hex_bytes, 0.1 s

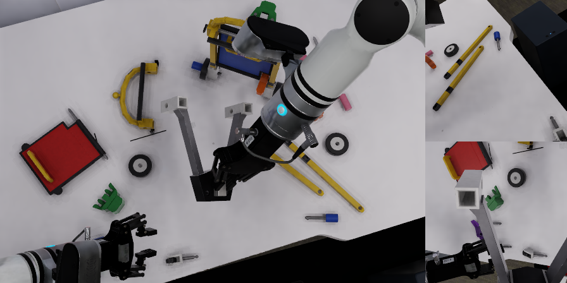R 16 727 138, -47 79 -38, 83 55 12, 14. L -108 875 63, 66 71 24, -3 35 -93, 31. Camera 978, 0 97 26, 100 0 0

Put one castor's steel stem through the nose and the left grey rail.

800800800800800800FFF76F88D86279B7C96927E9
